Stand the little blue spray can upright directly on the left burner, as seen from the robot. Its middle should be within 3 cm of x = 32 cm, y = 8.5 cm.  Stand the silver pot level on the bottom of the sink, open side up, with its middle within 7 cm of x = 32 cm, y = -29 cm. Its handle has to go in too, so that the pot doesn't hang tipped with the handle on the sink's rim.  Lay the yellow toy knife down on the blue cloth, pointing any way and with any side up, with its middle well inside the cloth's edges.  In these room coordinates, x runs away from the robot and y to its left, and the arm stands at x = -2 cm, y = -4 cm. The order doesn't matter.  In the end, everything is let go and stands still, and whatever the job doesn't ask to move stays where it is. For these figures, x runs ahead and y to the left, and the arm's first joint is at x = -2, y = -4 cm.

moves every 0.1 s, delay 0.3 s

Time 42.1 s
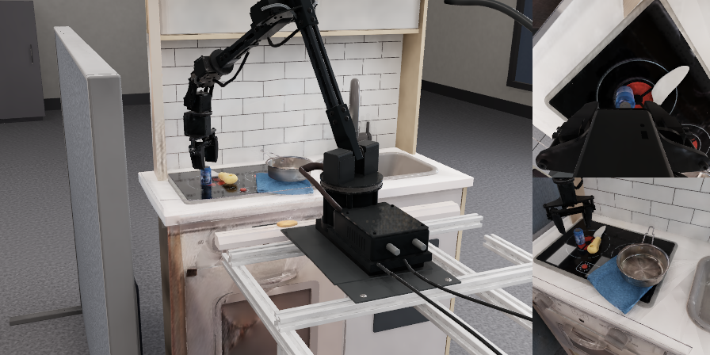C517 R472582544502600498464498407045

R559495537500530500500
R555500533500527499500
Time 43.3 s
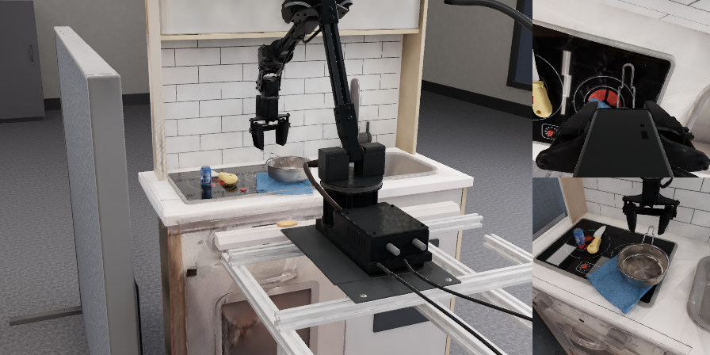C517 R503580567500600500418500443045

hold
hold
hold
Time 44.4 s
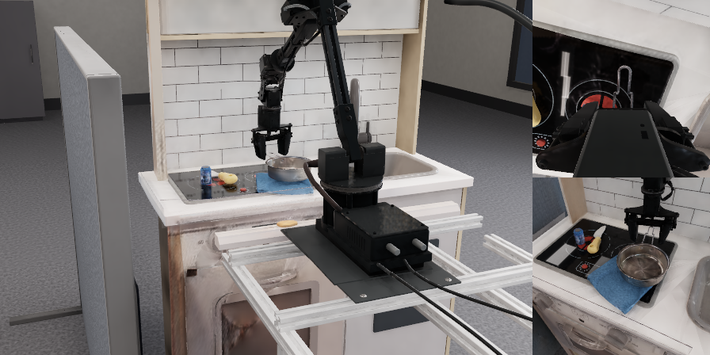C517 R504586567500600500417500444045

R499501499499499500488
R499501500500500500488
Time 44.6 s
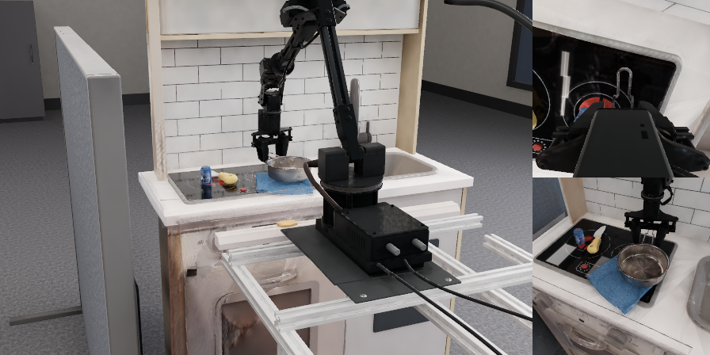C517 R505587567500600500417500444028

R500501500500500500488
R499491500
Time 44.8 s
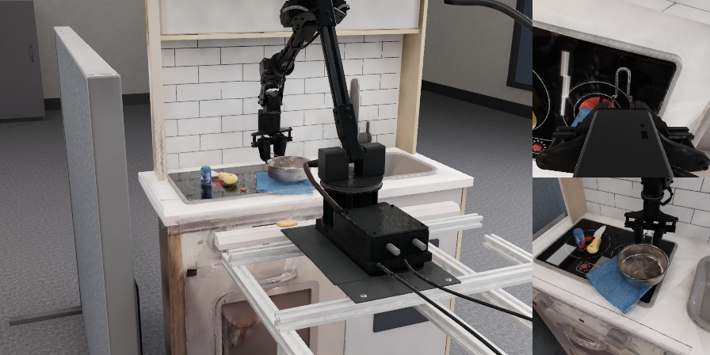C517 R505588567500600500417500444022

R499481500
R500473500
R498467503
R498476504
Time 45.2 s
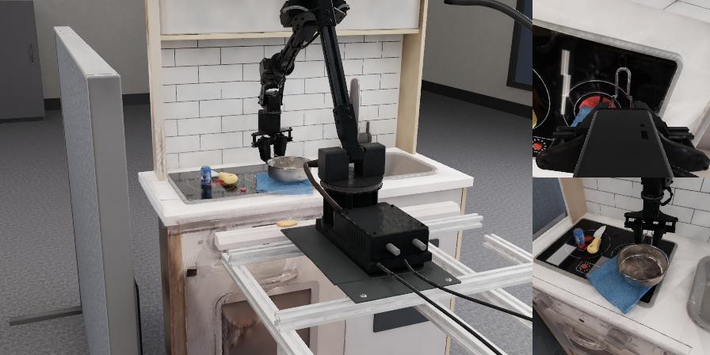C517 R505587566501600498417499444022

R499487503
R500494501
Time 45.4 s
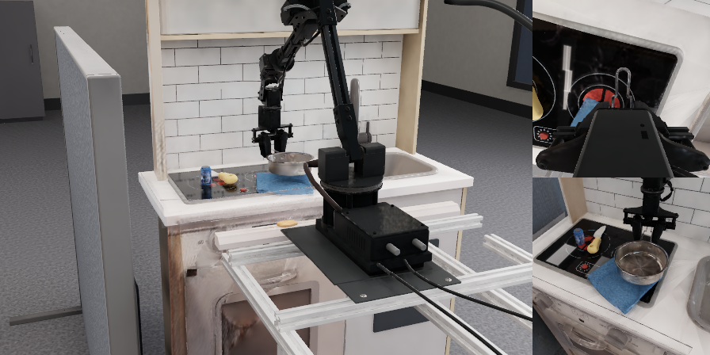C517 R505583565501600496417499444022

R500494502
R500495501
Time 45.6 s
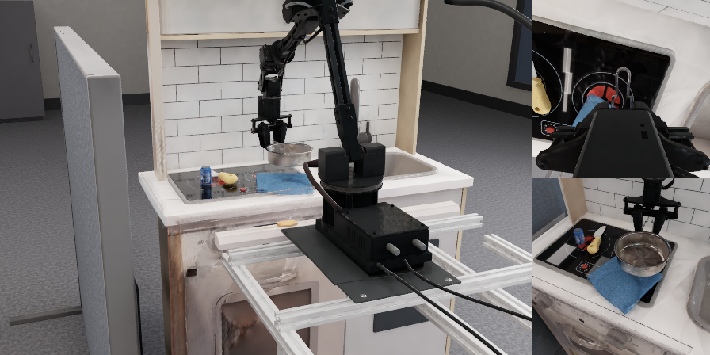C517 R504580566501600497417499444022

R500495501
R500495502
R500497501
hold
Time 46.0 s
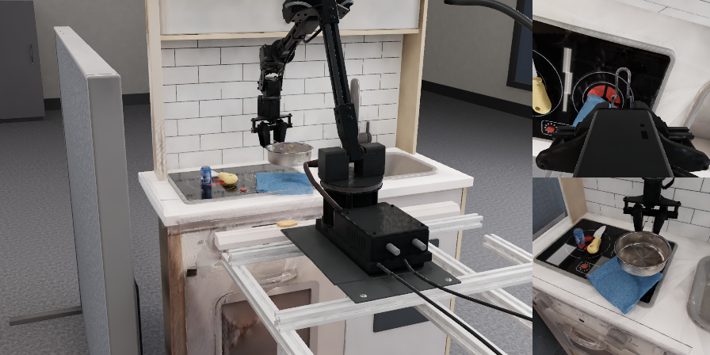C517 R504580566501600497417499444022

hold
hold
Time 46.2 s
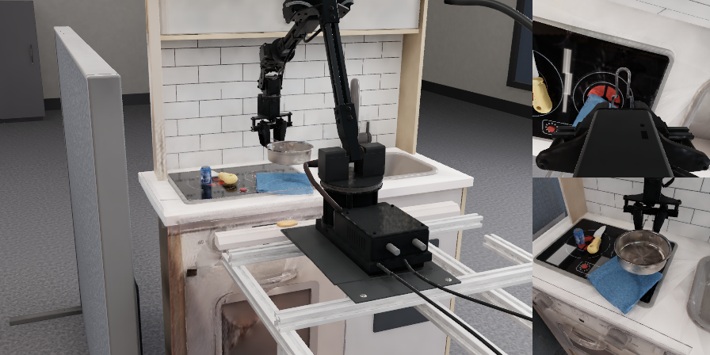C517 R504579566500600498417499444022

hold
R512501495500513500490
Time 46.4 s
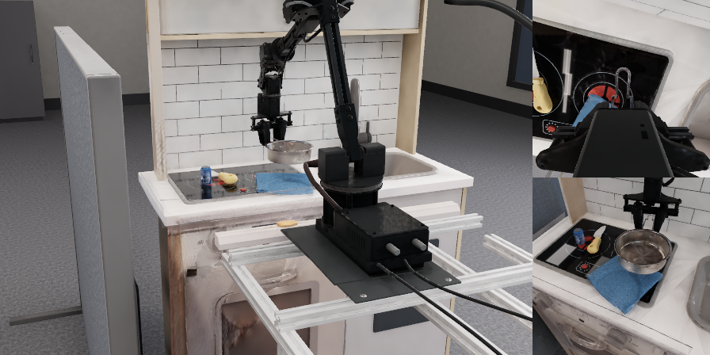C517 R504579566500600498417499444022

R523501491500526500490
R529502487500534500490
R530504487500538500490
R527503488500538500490
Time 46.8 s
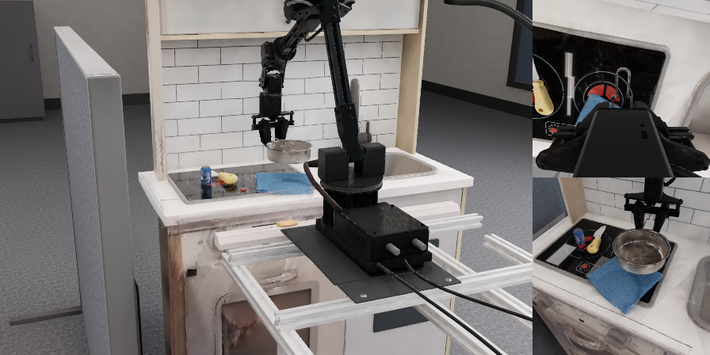C517 R506578565500600498411499454022

R526503488500538500490
R524502488500538500490
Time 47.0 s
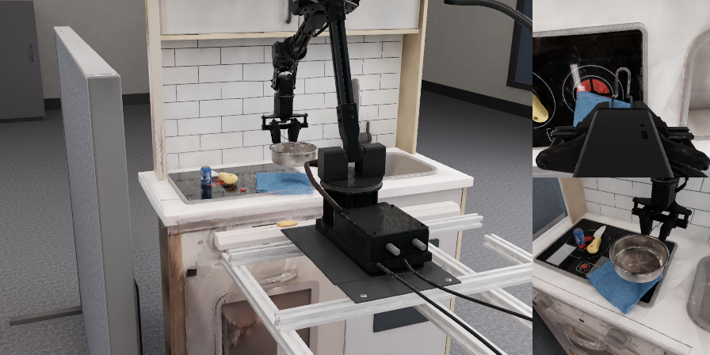C517 R512579563500600499402500478022

R524503488500539500490
R524503488499538500490
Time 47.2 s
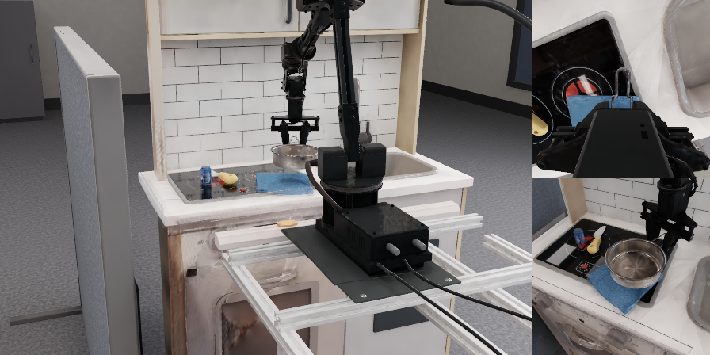C517 R517579561500600499400500506022

R525503488499538500490
R527504489500539500490
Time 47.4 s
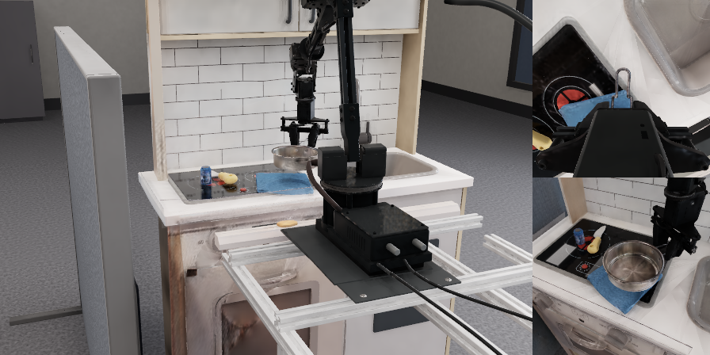C517 R522579559500600499406500533022

R528504489500538500490
R535506489500534500490
